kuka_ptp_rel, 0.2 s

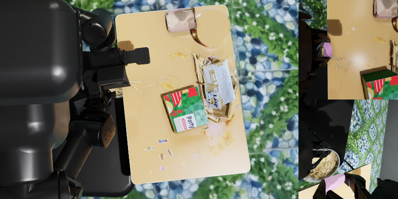R joints 12 -8 59 -65 29 5 18, 83 126 -56, 7 67 -74, 100 0 9, 7. L joints 31 19 -18 -114 58 59 51, 159 142 17, 17 0 -99, 0 -100 0, 50. Camera 226 -184 1331, 2 16 -99, 99 -11 0

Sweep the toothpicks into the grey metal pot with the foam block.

R: GRIP(0.0)
L: PTP_REL {A1 -1.47, A2 -0.99, A3 1.25, A4 -0.73, A5 2.26, A6 2.81, A7 2.37}
L: GRIP(47.3)
